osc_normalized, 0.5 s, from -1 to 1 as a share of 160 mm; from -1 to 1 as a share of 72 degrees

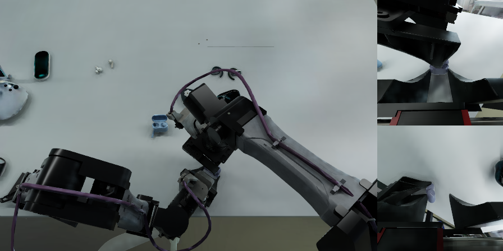R 241 17 51, 6 20 -98, 95 -31 0, 60. L 209 20 20, 95 -29 -7, -29 -96 -1, 45. Camera 4 2 706, 42 16 -89, 35 -94 -1

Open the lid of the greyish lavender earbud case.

[-0.013, 0.008, 0.000, 0.006, 0.010, 0.002, 0.15, 0.000, 0.000, 0.000, 0.000, 0.000, 0.000, 0.34]
